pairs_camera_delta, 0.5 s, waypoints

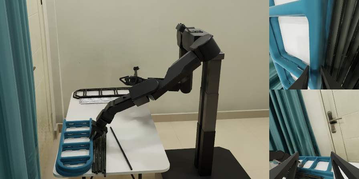R -74 -69 2020, -82 -14 -56, -56 -4 83, 63. L -249 283 1766, -54 81 22, 83 47 30, 22. Camera 917, 0 -94 -34

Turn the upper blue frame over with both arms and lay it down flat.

R: position x=+2 y=+3 z=-11 rotation rx=-3.5 ry=-4.5 rz=+3.3 grip=-1 | L: position x=+7 y=-34 z=-13 rotation rx=+0.4 ry=-0.5 rz=-0.4 grip=-22
